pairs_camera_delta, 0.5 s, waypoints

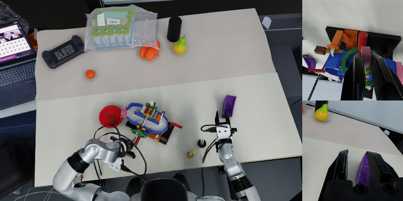R 288 54 934, 2 -89 45, 94 -13 -30, 24. L -77 170 896, 35 1 94, -88 -34 33, 9. Camera 1021, -1 -36 -93

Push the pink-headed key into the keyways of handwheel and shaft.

R: position x=+0 y=+0 z=+0 rotation rx=+0.0 ry=-0.1 rz=+0.1 grip=+1 | L: position x=+1 y=-3 z=+0 rotation rx=-0.4 ry=+0.4 rz=+0.1 grip=-9
